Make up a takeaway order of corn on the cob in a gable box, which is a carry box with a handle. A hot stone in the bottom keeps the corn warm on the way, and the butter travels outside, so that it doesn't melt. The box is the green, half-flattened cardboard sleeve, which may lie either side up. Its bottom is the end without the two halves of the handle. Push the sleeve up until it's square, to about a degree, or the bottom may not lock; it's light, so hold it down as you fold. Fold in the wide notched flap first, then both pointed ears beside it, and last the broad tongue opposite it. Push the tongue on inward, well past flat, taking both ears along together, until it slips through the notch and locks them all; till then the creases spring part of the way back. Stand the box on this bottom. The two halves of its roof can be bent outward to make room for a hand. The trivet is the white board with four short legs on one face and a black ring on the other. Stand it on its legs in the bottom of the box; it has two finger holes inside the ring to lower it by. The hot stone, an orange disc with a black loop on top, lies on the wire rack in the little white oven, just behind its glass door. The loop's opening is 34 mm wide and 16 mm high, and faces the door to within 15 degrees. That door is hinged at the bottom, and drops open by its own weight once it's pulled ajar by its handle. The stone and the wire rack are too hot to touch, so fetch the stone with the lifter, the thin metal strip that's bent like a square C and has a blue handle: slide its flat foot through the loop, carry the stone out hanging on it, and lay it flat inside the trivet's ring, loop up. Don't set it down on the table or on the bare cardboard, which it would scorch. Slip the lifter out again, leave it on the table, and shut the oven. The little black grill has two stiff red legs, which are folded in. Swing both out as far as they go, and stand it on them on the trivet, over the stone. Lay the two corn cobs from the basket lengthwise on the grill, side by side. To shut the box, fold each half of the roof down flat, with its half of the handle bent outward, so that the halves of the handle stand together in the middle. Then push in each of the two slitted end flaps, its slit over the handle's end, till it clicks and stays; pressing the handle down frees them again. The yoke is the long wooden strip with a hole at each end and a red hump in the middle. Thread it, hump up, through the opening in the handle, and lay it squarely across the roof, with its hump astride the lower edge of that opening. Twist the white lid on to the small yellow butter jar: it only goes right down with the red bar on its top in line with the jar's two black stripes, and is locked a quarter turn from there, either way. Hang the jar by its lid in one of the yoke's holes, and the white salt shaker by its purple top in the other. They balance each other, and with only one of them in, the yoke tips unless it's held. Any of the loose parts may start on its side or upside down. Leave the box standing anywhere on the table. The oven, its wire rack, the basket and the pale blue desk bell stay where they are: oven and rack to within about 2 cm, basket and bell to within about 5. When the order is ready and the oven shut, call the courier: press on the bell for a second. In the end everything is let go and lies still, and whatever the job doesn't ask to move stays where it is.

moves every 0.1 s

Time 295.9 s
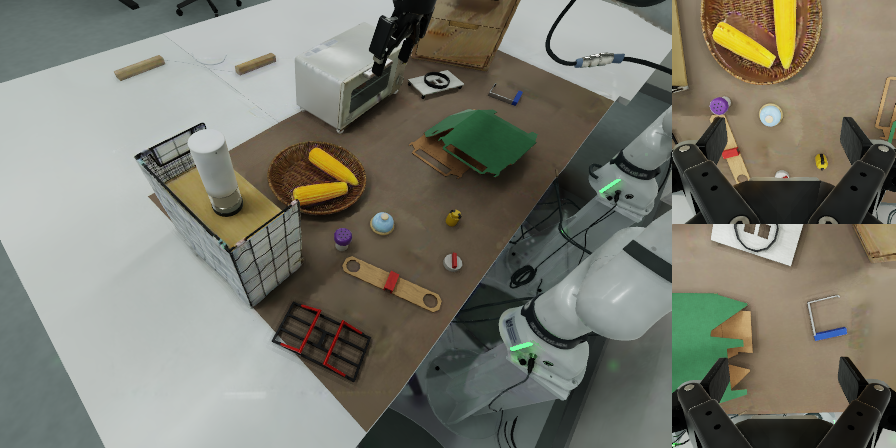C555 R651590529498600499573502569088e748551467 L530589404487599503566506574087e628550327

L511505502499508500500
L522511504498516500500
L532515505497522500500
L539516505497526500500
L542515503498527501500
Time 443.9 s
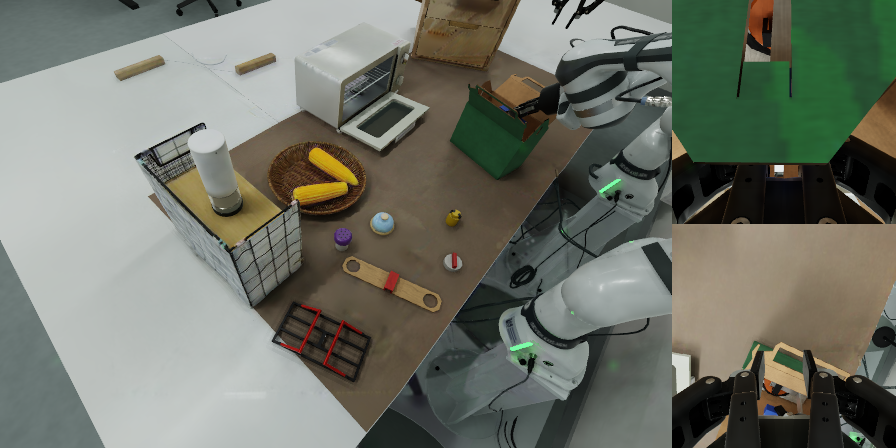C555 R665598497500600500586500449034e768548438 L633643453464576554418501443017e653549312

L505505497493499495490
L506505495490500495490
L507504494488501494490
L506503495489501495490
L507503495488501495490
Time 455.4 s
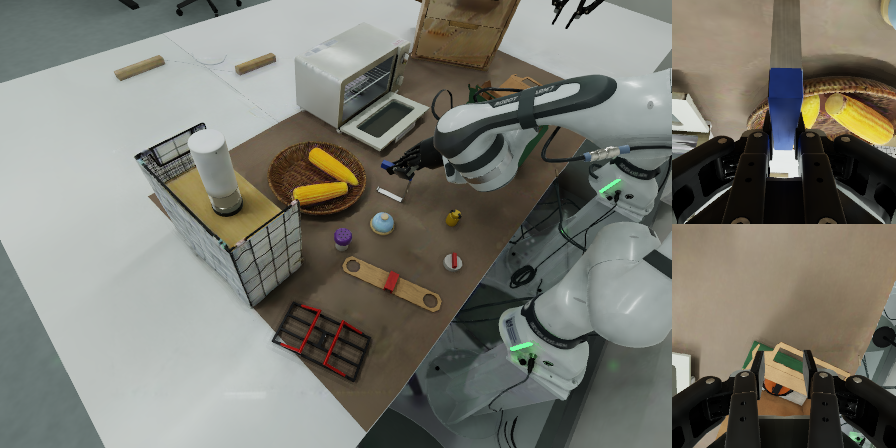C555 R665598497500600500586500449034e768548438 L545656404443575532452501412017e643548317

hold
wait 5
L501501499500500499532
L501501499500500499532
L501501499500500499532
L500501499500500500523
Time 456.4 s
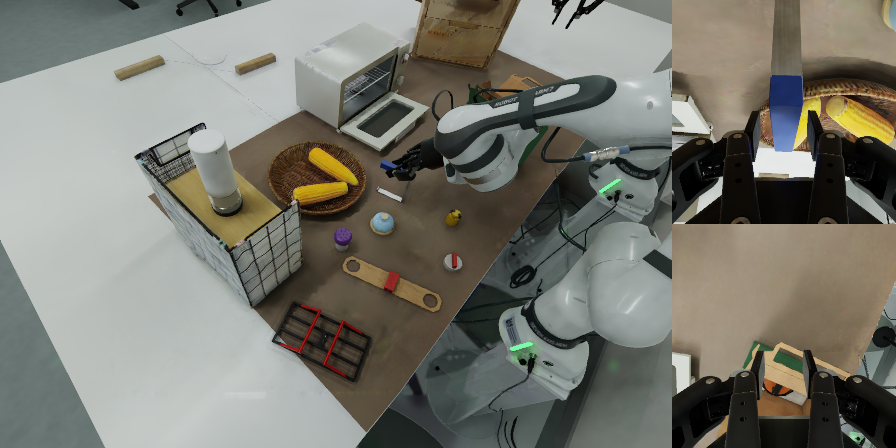C555 R665598497500600500586500449034e768548438 L545657404443576532452501412044e643548317

L499499499500500500510
hold
hold
hold
L499499499
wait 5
L506478495
L514457491
L522454502500502501500e534504455
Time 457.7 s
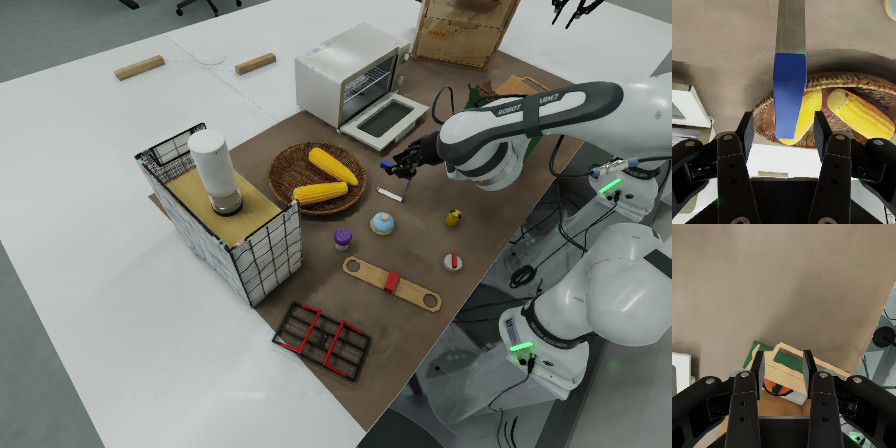C555 R665598497500600500586500449034e768548438 L545652405444576533452504412049e645548314

L532460513499505503500
L531476514498505503500
L523497521498505502500
L515513527498505502500
L511523534498505502500
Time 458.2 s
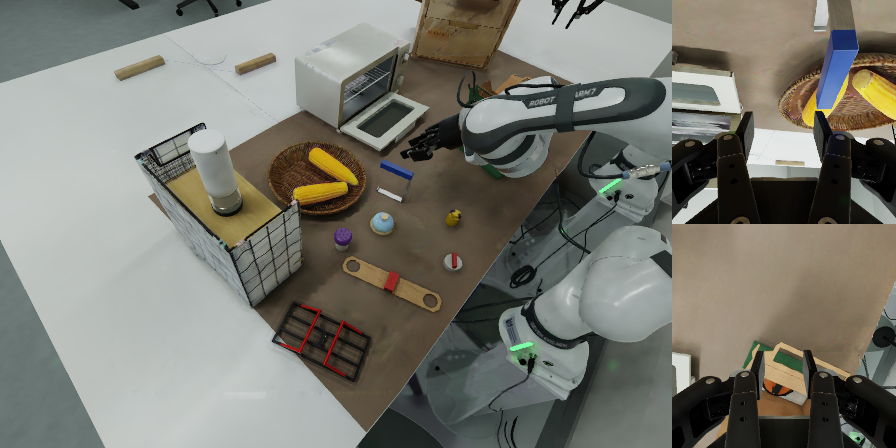C555 R665598497500600500586500449034e768548438 L554645412443574537447502415049e651549309

L505520530499504501500
L501521535500504501500
L500521540500504501500
L501523546501505502500
L500518539501504501500
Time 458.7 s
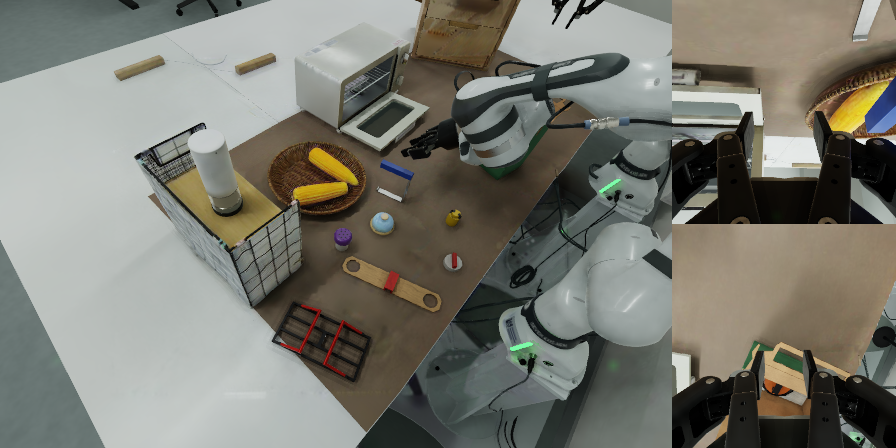C555 R665598497500600500586500449034e768548438 L558653422444573540442500419049e644548320

L499519541502504501460
L498521542502504501460
L499523546501504502460
L497518538501503502467
L494523538501502502484
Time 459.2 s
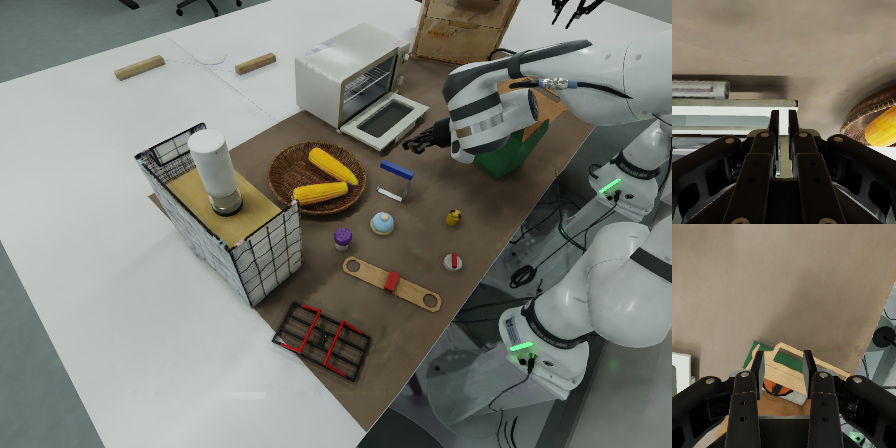C555 R665598497500600500586500449034e768548438 L559661434446572544437500422005e633550328

L492527537501502502490
L492522531
L491525529
L488527527
L485530525
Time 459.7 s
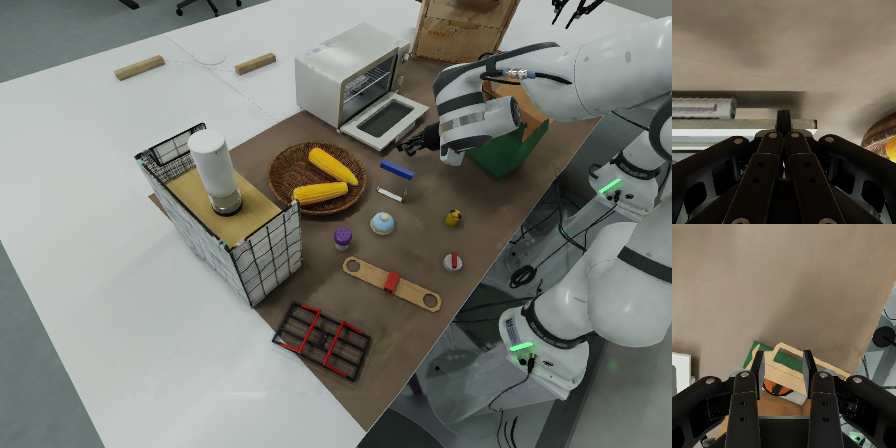C555 R665598497500600500586500449034e768548438 L557670441447572544436500423000e622553335

L484533525
L488524521
L492515518
L493506517
L492500516502501503500
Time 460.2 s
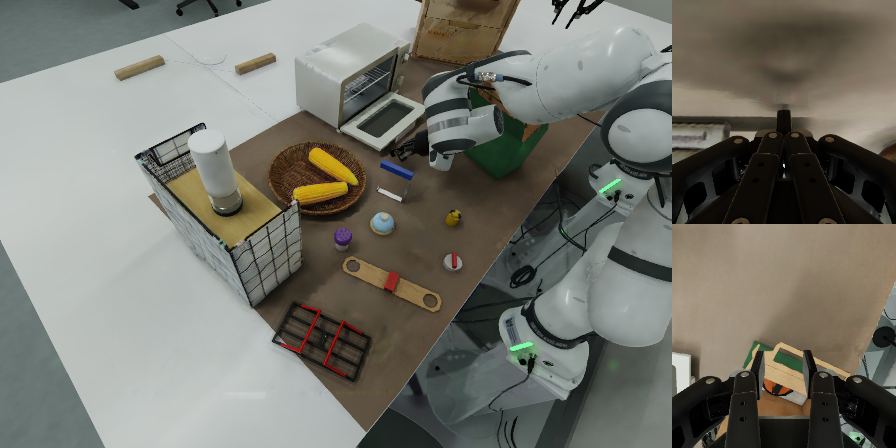C555 R665598497500600500586500449034e768548438 L554678444447573544436500423000e614558340

L491499516502501503500
L491500516502500503500
L490502515
L490503515
L492502513
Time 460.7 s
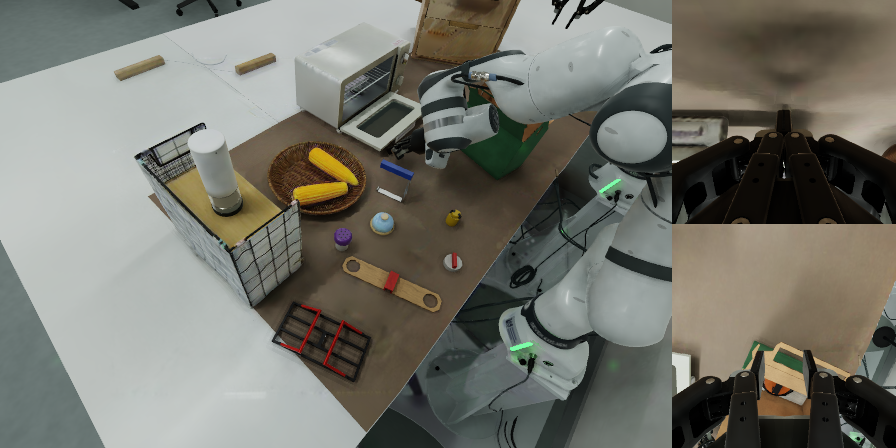C555 R665598497500600500586500449034e768548438 L551678447447572545436501423000e612559341

L494502511
L495501509
L496500508
L496496508500500503500
L496493508500500503500
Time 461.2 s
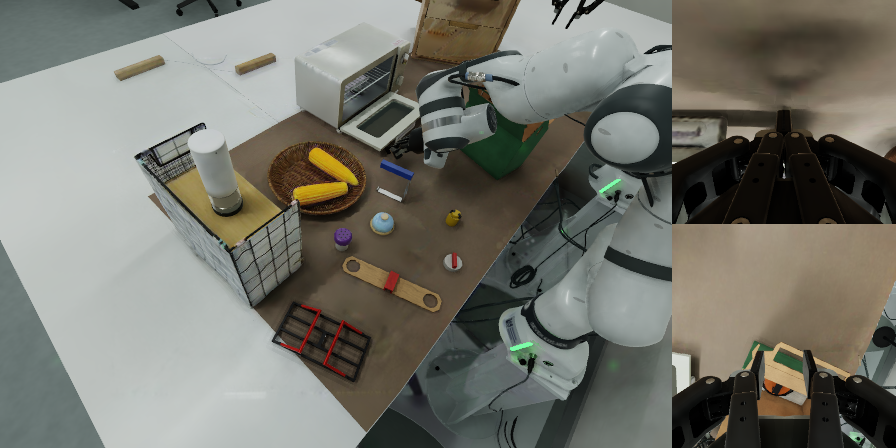C555 R665598497500600500586500449034e768548438 L551679448447572545436501423000e611559342

L497491507
L497490505
L496483504
L496475505
L493464507
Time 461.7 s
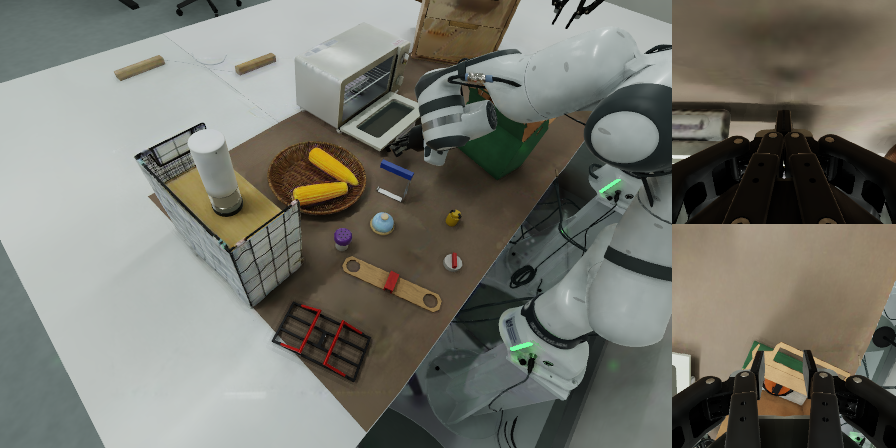C555 R665598497500600500586500449034e768548438 L550678449447572544437501423000e611559341

L490453509500501503500
L484440514502502504500
L479429519503502505500
L479435518503501506500
L473431523503501506500
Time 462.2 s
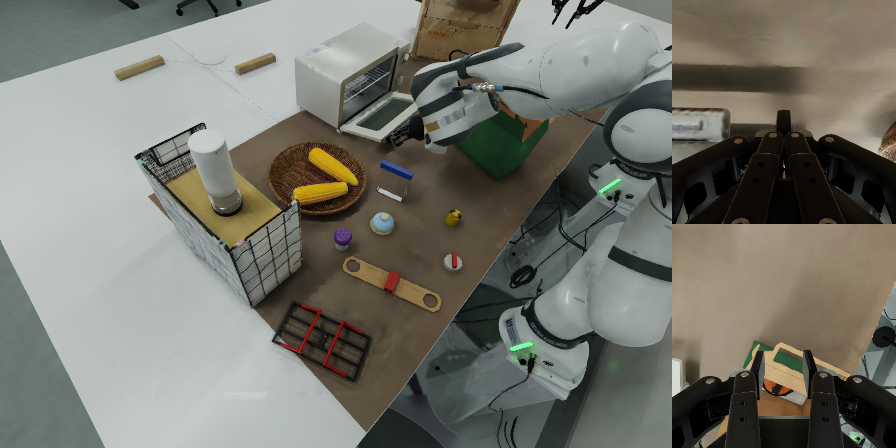C555 R665598497500600500586500449034e768548438 L549669450449574543437501423000e615557339

L468430526503501506500
L462432531503501505500
L458436534503501505500
L456444535502501505500
L455452535501501504500
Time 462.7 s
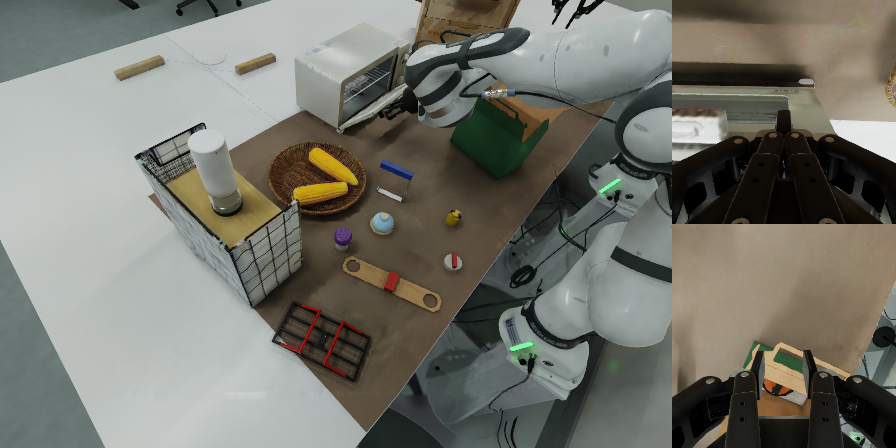C555 R665598497500600500586500449034e768548438 L540651458447572545436501423000e616556338

L457462535500501503500
L459470533
L463476530
L471483522
L475488519
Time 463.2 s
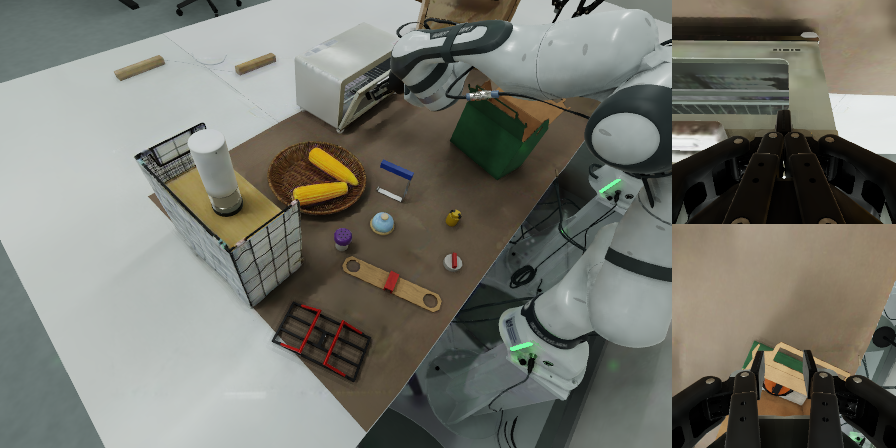C555 R665598497500600500586500449034e768548438 L530643467446571546436501423000e611559341

L478490517
L480492515
L481493514
L484494511
L485495510
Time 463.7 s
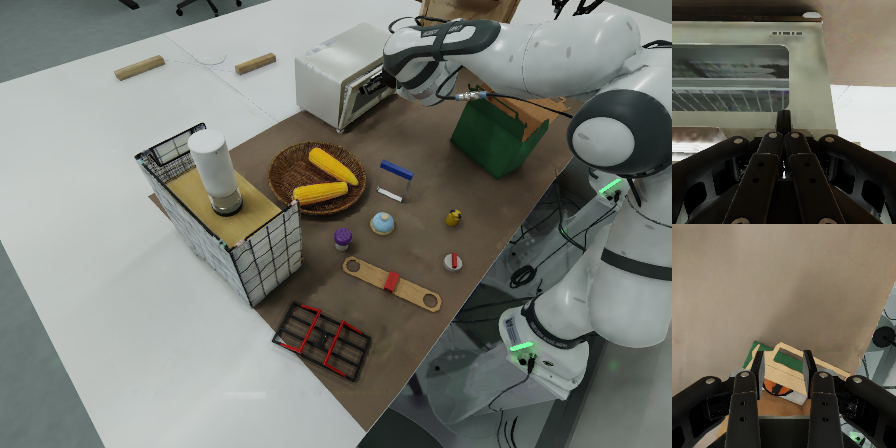C555 R665598497500600500586500449034e768548438 L525641470446570546436501423000e607562343

L486495510
L487495510
L488495509
L489496508
L491497507
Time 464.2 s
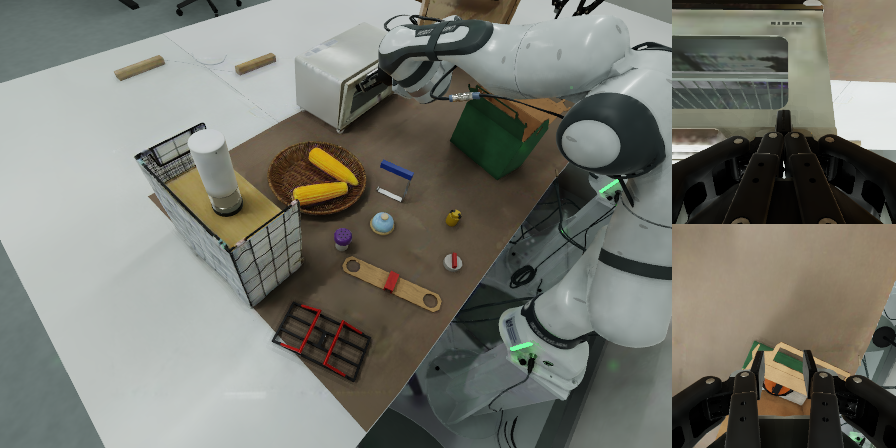C555 R665598497500600500586500449034e768548438 L523641472446570546436501423000e605563344

L493497505
L495498504
L496498503
L496498503
L496498503
L496498503
L496498503
L496498503
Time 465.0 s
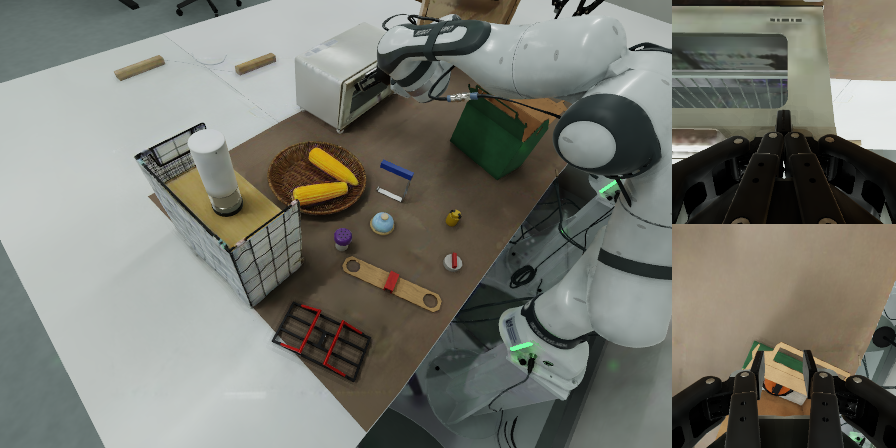C555 R665598497500600500586500449034e768548438 L522640473446570546436501423000e605564344

L497498503
L498499502
hold
hold
hold
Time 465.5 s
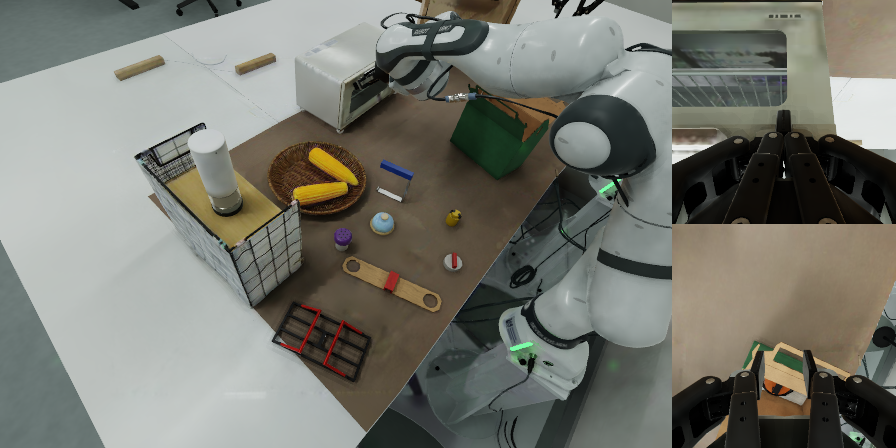C555 R665598497500600500586500449034e768548438 L521640473446571545436500423000e604565345

L500500501
L499500502
L497500503
L496500503
L496501504
L495501504
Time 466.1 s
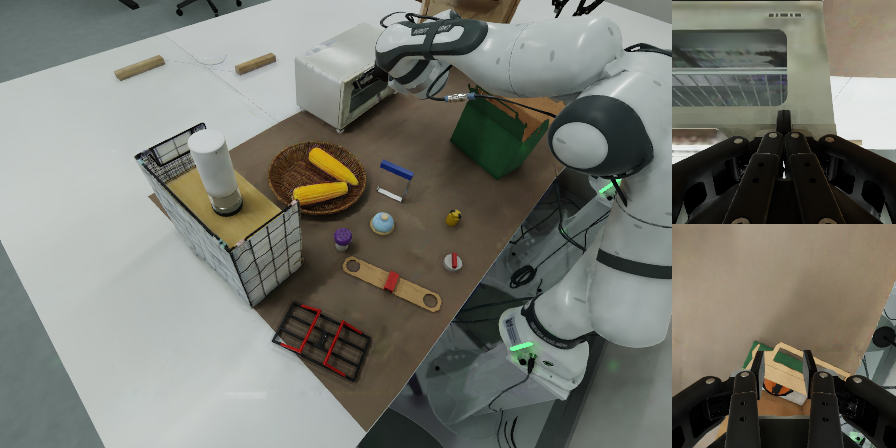C555 R665598497500600500586500449034e768548438 L521640474446571545436499423000e604565345

L494501505
L492501506
L500500500
L500500500500500500500
hold
hold
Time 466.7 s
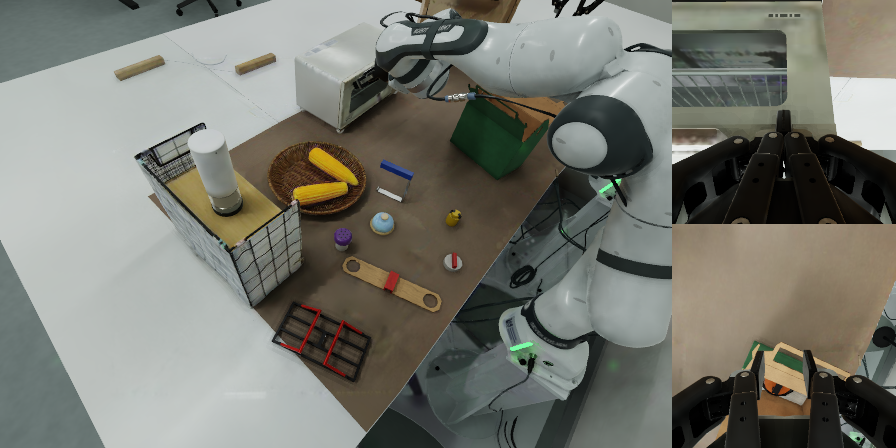C555 R665598497500600500586500449034e768548438 L521640474446571545436499423000e604565345

hold
hold
hold
hold
hold
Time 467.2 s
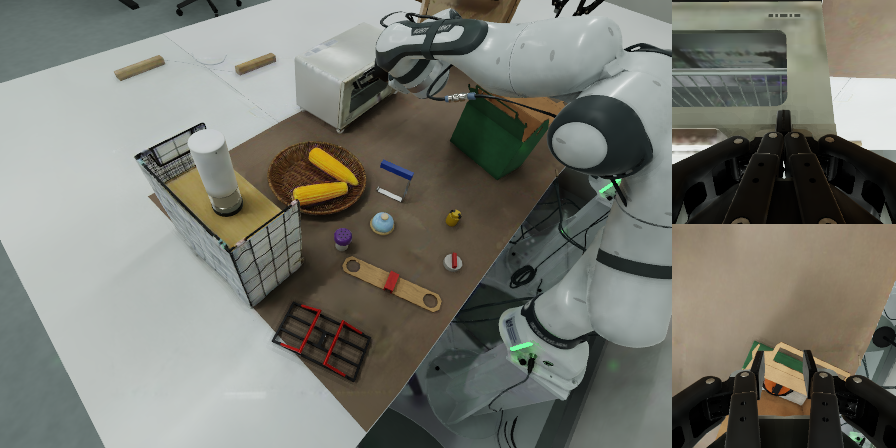C555 R665598497500600500586500449034e768548438 L521640474446571545436499423000e604565345

hold
hold
hold
hold
hold
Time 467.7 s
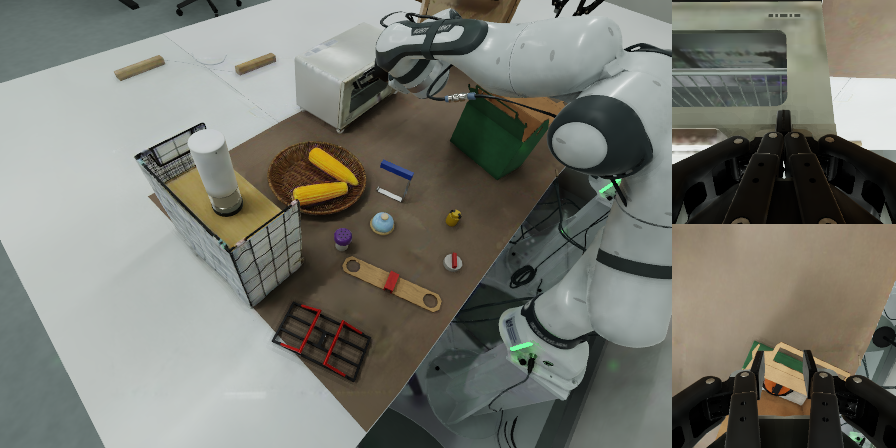C555 R665598497500600500586500449034e768548438 L521640474446571545436499423000e604565345

hold
hold
hold
hold
hold
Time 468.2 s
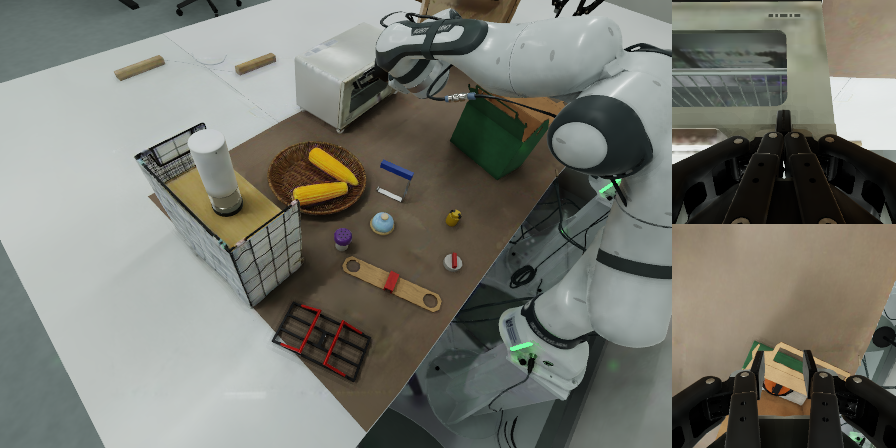C555 R665598497500600500586500449034e768548438 L521640474446571545436499423000e604564345

L512484488
L524468476501499499500
L525467461503493495500
L523472446504488493500
L517484446503489494500
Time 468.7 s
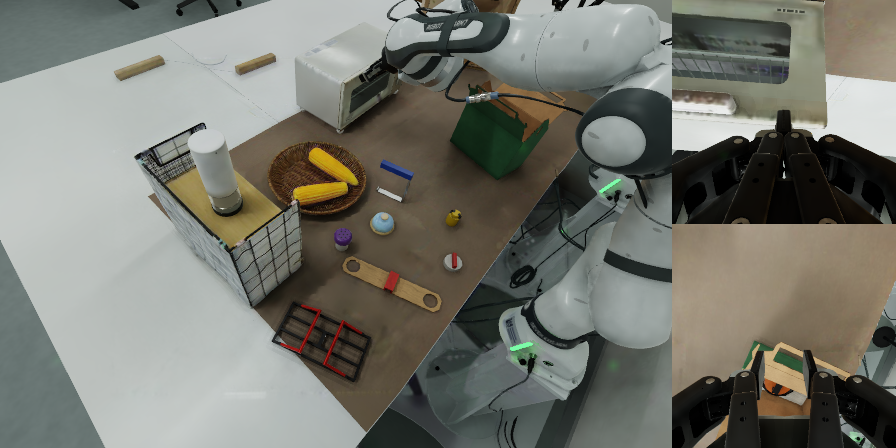C555 R665598497500600500586500449034e768548438 L524631469447572545441507420000e610560340

L511498443503486491500
L507507444505484489500
L503511443507481487500
L502511442508480486500
L502510441509478486540
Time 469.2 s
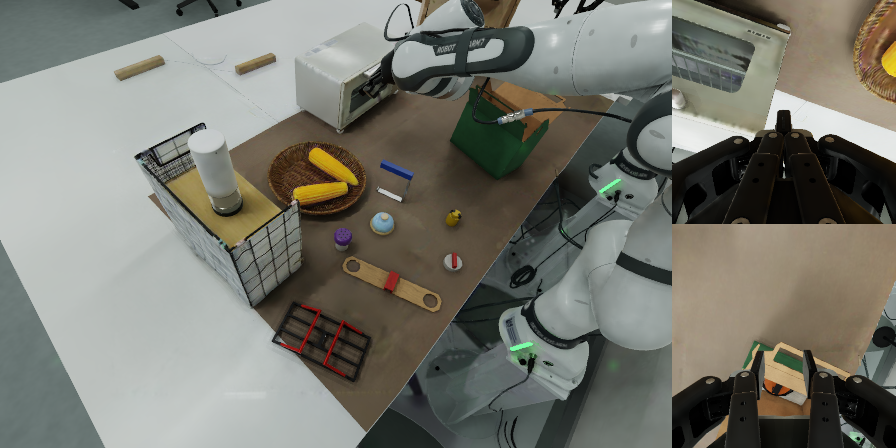C555 R665598497500600500586500449034e768548438 L523633452451578540461522411000e618554334

L502508441509478487540
L502508441508477488540
L502507441508477488540
L502508441508476488529
L501508441508475488516
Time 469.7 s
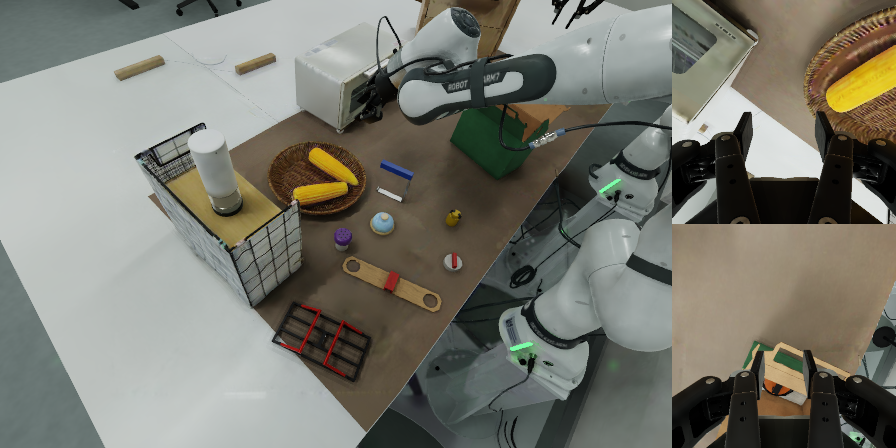C555 R665598497500600500586500449034e768548438 L521636435456582537490537408053e625551329

L500508440507475488500
L500508439506474488500
L500508439505473488500
L501508439505473488500
L501508440505473488500
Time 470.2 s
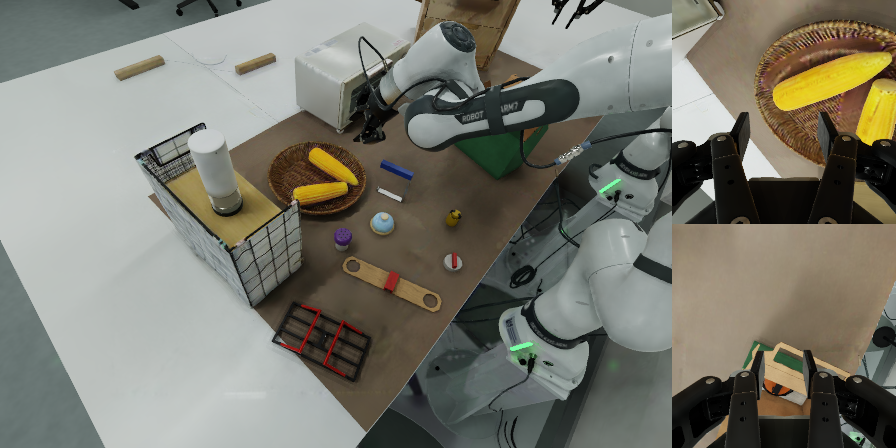C555 R665598497500600500586500449034e768548438 L518639418460585533522544413056e630550326

L501508440505472487500
L501509440505472487500
L501509441505472487500
L502509441505472487500
L502509441504472487500
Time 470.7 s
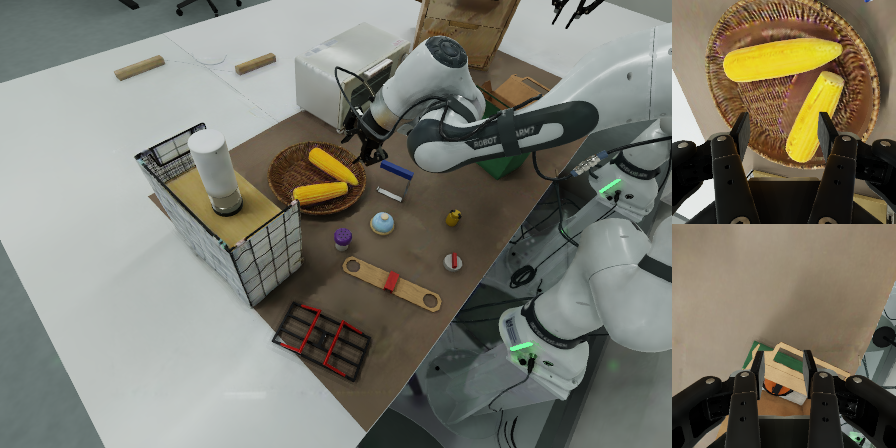C555 R665598497500600500586500449034e768548438 L515642400465589529554544428056e633549324

L502508442504472488500
L502508442504471488500
L502508443504471488500
L503509443504471488500
L503509443503471489500
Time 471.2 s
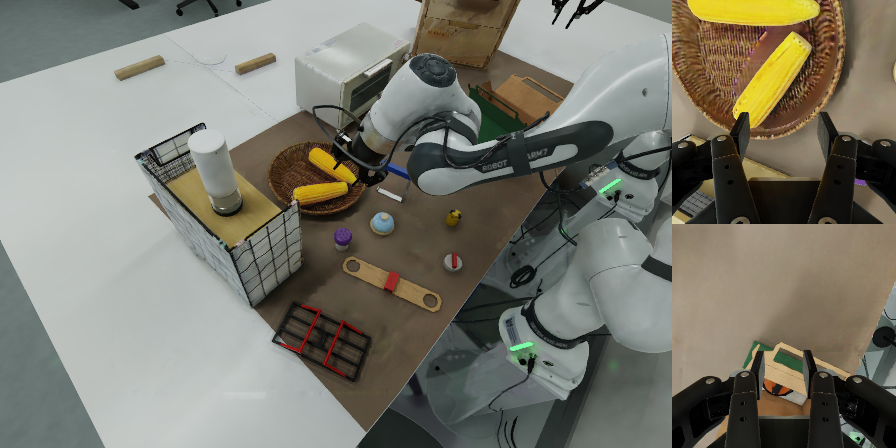C555 R665598497500600500586500449034e768548438 L512645382470592524578538451056e634549322

L503509444503470489500
L503509444502470489500
L503508445502470490500
L503508445501470490500
L503508445501469490500
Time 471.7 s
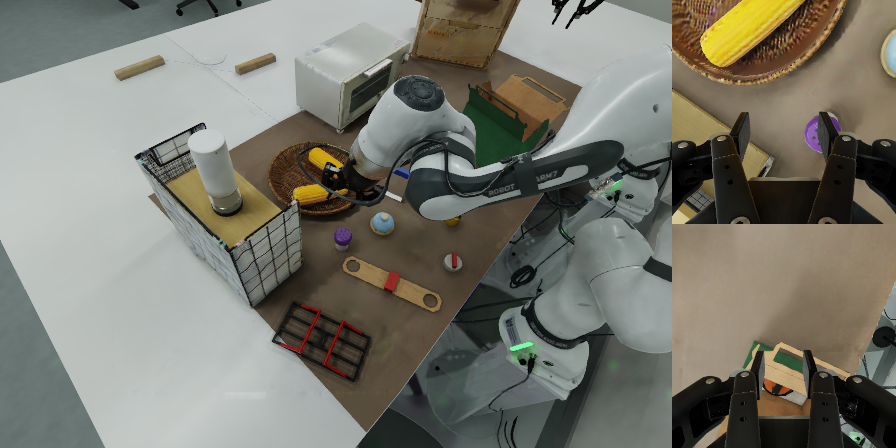C555 R665598497500600500586500449034e768548438 L510648365475595520594529481056e633549320

L502509444500469490500
L501509444500469490500
L500510444499470490500
L499510444499470490500
L497510445498470490500
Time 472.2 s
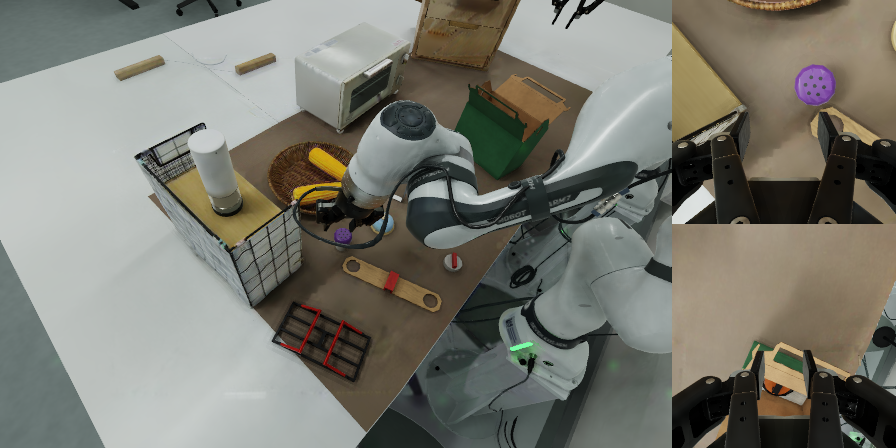C555 R665598497500600500586500449034e768548438 L509651348480597515597518514056e632549318

L496511446498470490500
L495511446498470490500
L494512447498470490500
L494511446498470490500
L493511446497469491500
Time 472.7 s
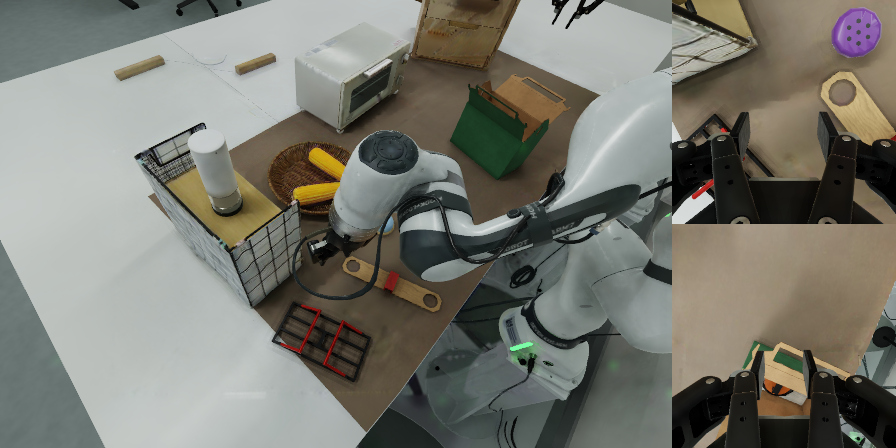C555 R665598497500600500586500449034e768548438 L506654330486598511589507546056e627549316

L493511446496469491500
L494511447496469491500
L494511447496469491500
L494511447496469492500
L494510446495469492500
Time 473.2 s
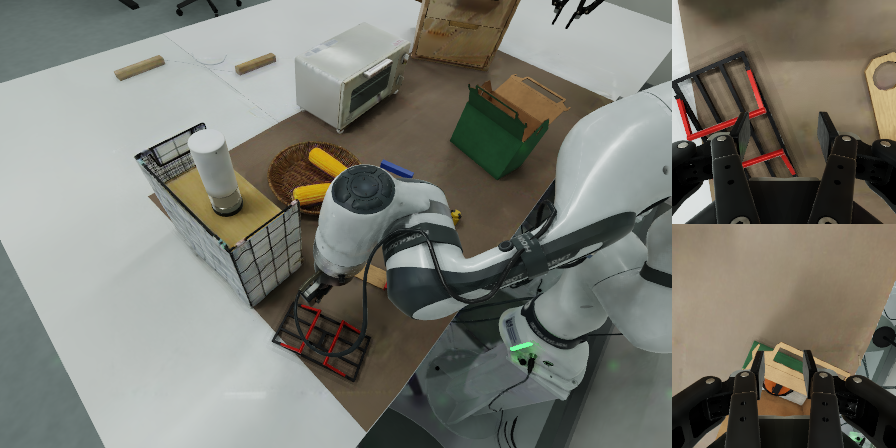C555 R665598497500600500586500449034e768548438 L503657313492599506568501573056e621551313

L495510448495470492500
L497507460495477493500
L498511466496480494500
L499513470496483495500
L500515472496484495500
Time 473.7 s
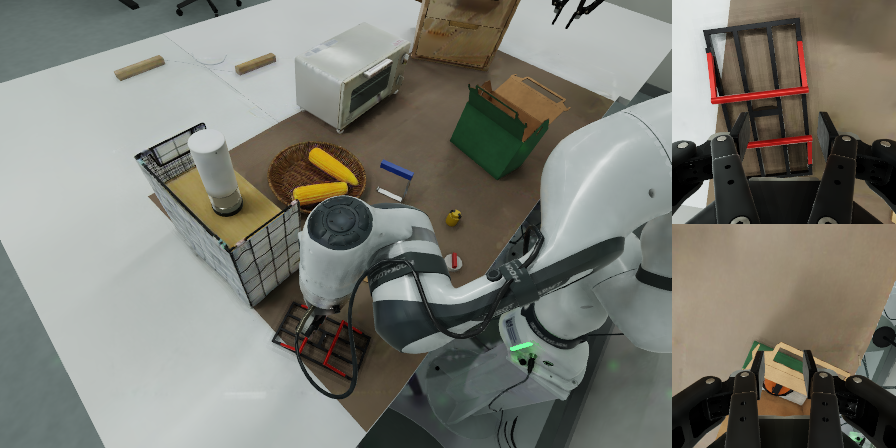C555 R665598497500600500586500449034e768548438 L501661302496600504550498587056e615552310

L501512475496487496500
L502512481496490496500
L502512486496492497500
L503512488496494498500
L503512489496495498500
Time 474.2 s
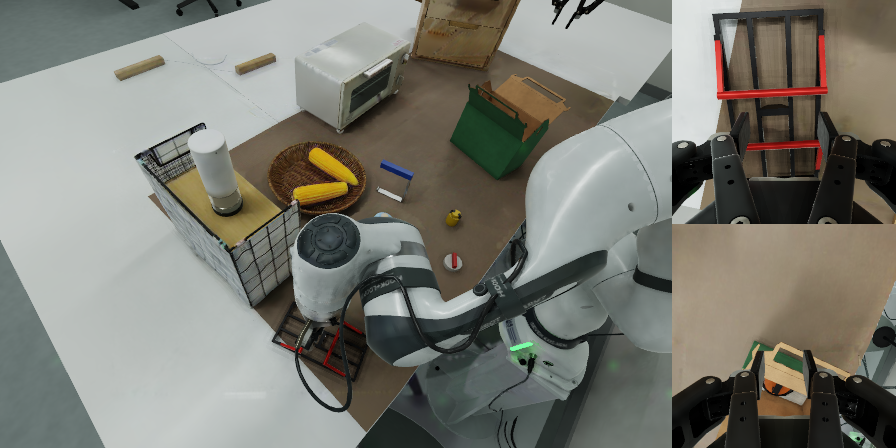C555 R665598497500600500586500449034e768548438 L501666299499600503544497590056e612554309

L502511489496495499500
L501511489496495500500
L501511489496495500500
L502509489496495500500
L503506489496495500500
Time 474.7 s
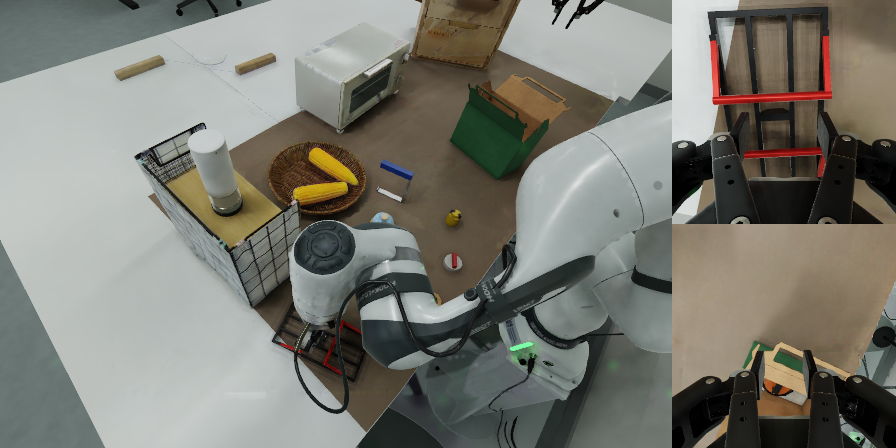C555 R665598497500600500586500449034e768548438 L501669299500600503544497590056e610555309

L503504489496495500500
L503503489496495500500
L503502489496496500500
L503502489496496500500
L503502489496496500500
L503502490496496500500
L503502490496496500500
L503502491497496500500
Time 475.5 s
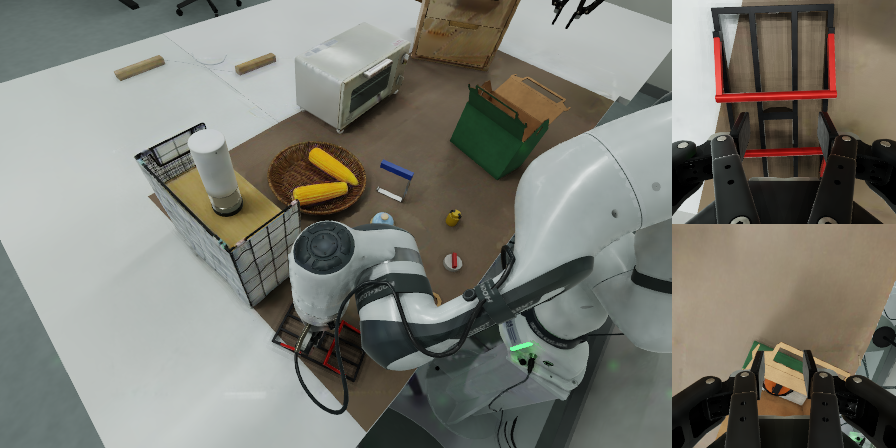C555 R665598497500600500586500449034e768548438 L501669298500600502543498590056e610555309

L502502493497496501500
L502502493497497501500
L503502493497497500500
L504502494498497500500
L504503494498497500500
L504502494498497500500
L504502494498497500500
L504502494498497500500
L504502494498497500500
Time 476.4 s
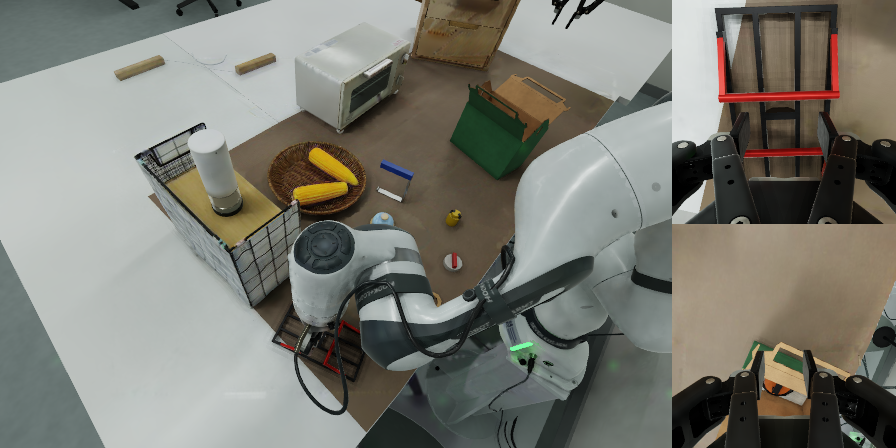C555 R665598497500600500586500449034e768548438 L501669297500600502543499591056e610555309

L504502494498497500500
L503502495498497500500
L503502497
L502501498
hold
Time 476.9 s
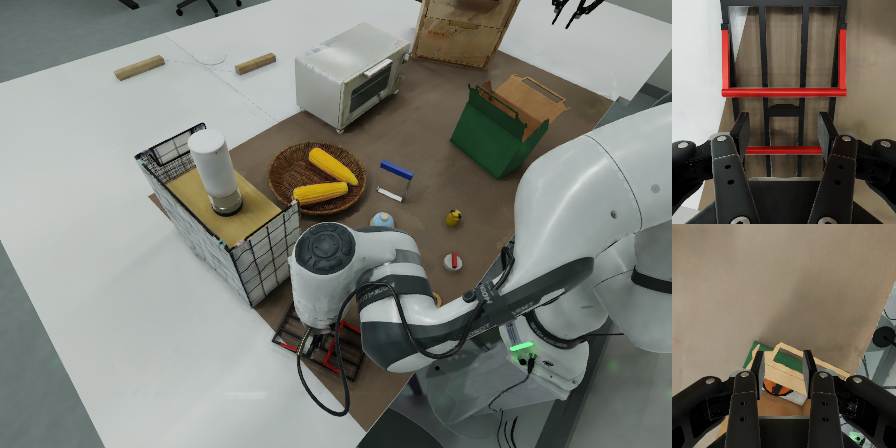C555 R665598497500600500586500449034e768548438 L501670296500600500540500592056e610555309

hold
hold
hold
hold
hold
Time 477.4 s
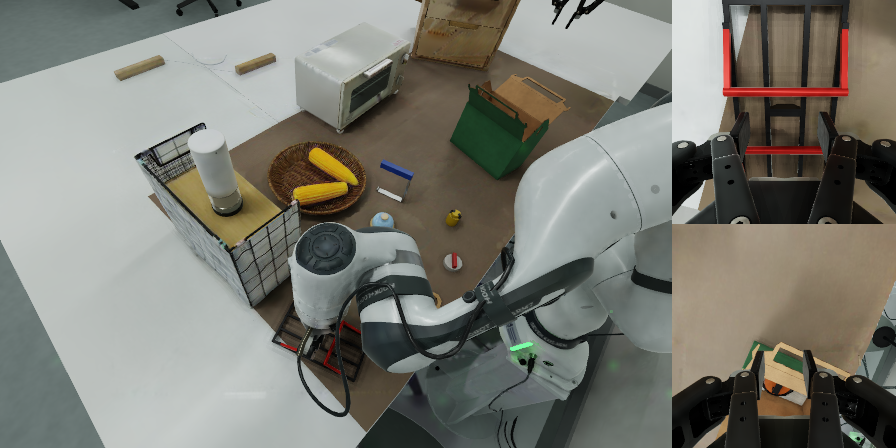C555 R665598497500600500586500449034e768548438 L501670296500600500540500592056e610555309

hold
L501498501
L501498501
L501498501
L501498501
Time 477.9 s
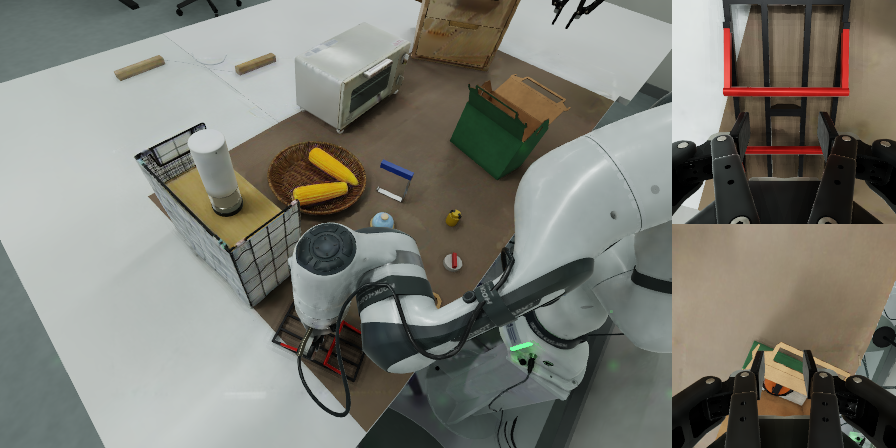C555 R665598497500600500586500449034e768548438 L501670296500600500540500592056e610555309

L501498501
L501498501
L502506501
L503513501
L503518501
L502516501
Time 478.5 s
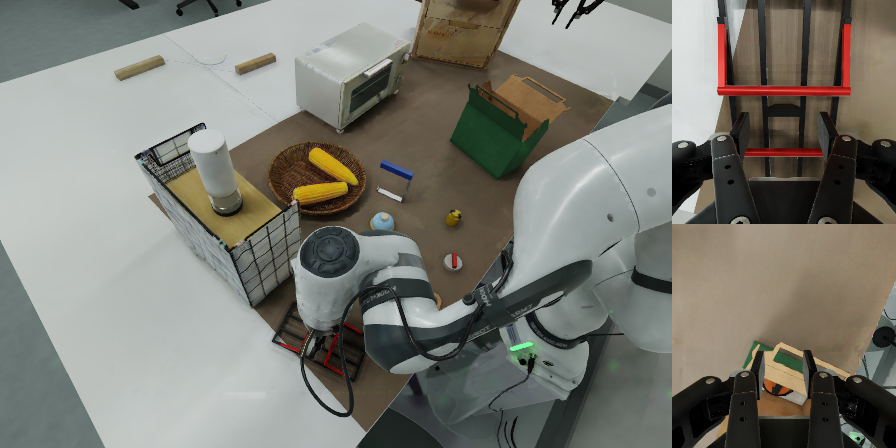C555 R665598497500600500586500449034e768548438 L502672296500600500540500592056e610555309

L500515501
L498515501
L497515501
L496513500
L496513500
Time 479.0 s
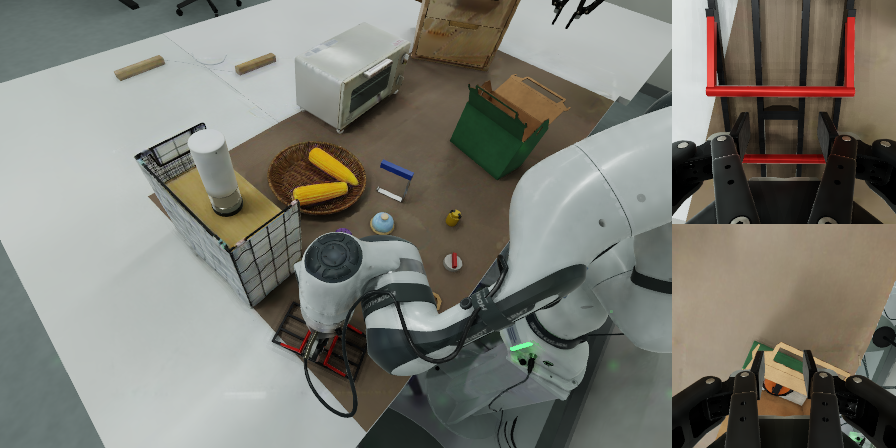C555 R665598497500600500586500449034e768548438 L503676296500600500540500592056e609555309

L496512500
L496513500
L496513500
L496511500
L495509500
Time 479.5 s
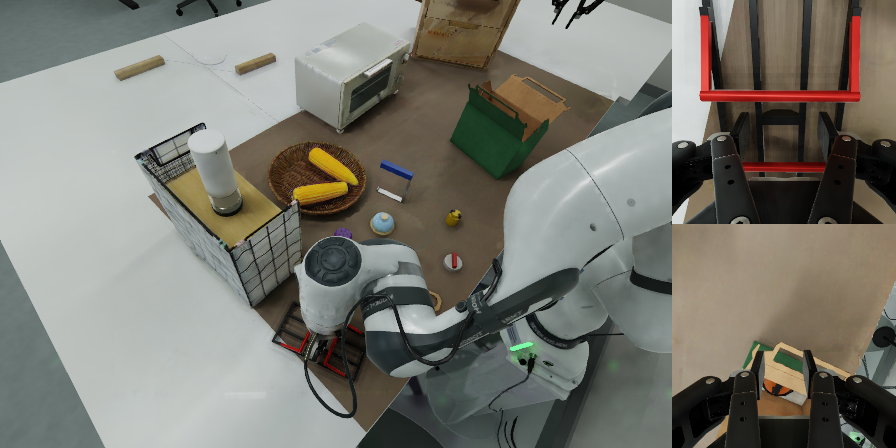C555 R665598497500600500586500449034e768548438 L503678296500600500540500592056e608555309

L495507500
L495506500
L496506500
L496506500
L496505500
L496504500
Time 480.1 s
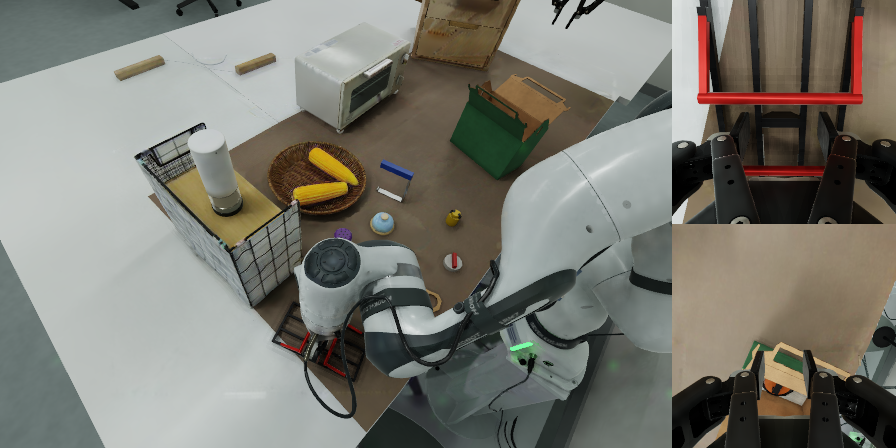C555 R665598497500600500586500449034e768548438 L503679296500600500540500592056e607556308

L496503500
L496503500
L496502500
L496501500
L497500501
